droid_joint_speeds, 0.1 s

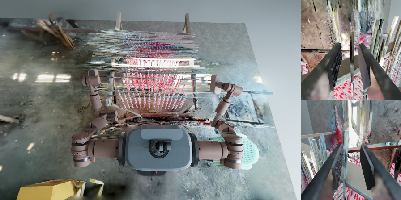R joints -67 73 113 -100 20 96 70, 598 -494 719, 56 -1 -83, -83 -3 -56, 24. L joints -122 -96 84 -101 9 97 -79, 611 488 750, 57 5 -82, 82 -6 56, 23. Camera -47 51 1908, 36 -1 -93, 1 -100 2

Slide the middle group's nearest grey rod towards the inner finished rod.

[0.01, 0.03, -0.05, 0.00, -0.07, -0.04, 0.06, 0.73, 0.00, 0.00, -0.01, 0.00, -0.01, -0.01, -0.01, 0.74]
